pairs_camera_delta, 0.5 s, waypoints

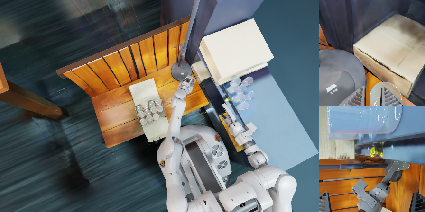R 396 26 1170, -40 -77 50, 17 48 86, 119. L 241 -205 1446, 37 -47 80, 88 44 -15, 22. Camera 1468, 0 -16 -99

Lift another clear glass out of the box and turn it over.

R: position x=-3 y=+2 z=-1 rotation rx=+0.2 ry=+0.1 rz=-1.4 grip=-40 | L: position x=-4 y=+3 z=-19 rotation rx=-0.1 ry=+0.1 rz=+0.0 grip=+2
